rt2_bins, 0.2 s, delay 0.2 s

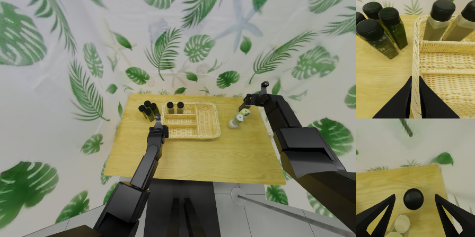R 653 -467 118, 62 -12 -77, -18 -98 1, 86. L 482 132 71, 71 1 -70, 1 -100 0, 14. Base. Camera 217 26 642, 50 0 -87, 0 -100 0

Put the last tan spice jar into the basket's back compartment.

0 128 128 123 128 128 128 36 128 128 128 128 128 128 237 128 128 128
